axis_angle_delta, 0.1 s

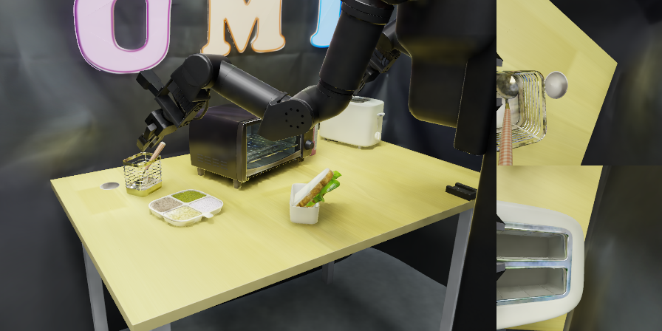R 631 -346 201, 56 18 -81, 29 -96 -1, 28. L 533 502 165, 62 31 -72, 45 -89 1, 27. Camera -618 888 533, 80 -49 -34, -53 -85 0

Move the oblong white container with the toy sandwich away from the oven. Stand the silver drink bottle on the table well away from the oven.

right position: -1.0 1.6 1.2; rotation: 0.05 -0.15 0.99 4.6; gripper: 4.1
left position: -4.7 -3.8 -0.5; rotation: 0.09 0.18 -0.98 9.7; gripper: 2.7
